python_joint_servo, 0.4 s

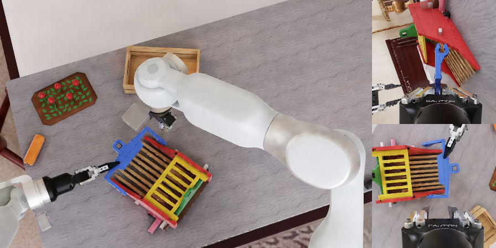R joints 55 79 -95 68 38 -9 -69, 580 -16 274, 7 5 -100, 82 56 9, 41. L joints -32 -48 113 -67 43 -22 -66, 533 113 170, 18 -97 -17, 26 22 -94, 10. Camera 164 15 1458, 32 -8 -95, -25 -97 0
right.servo_j([0.965, 1.370, -1.657, 1.190, 0.656, -0.162, -1.197])
right.gripper.move(0.041)
left.servo_j([-0.558, -0.834, 1.970, -1.167, 0.758, -0.380, -1.151])
left.gripper.move(0.010)

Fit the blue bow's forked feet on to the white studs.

right.servo_j([0.964, 1.370, -1.655, 1.188, 0.655, -0.163, -1.196])
right.gripper.move(0.042)
left.servo_j([-0.560, -0.833, 1.970, -1.194, 0.754, -0.361, -1.133])
left.gripper.move(0.000)
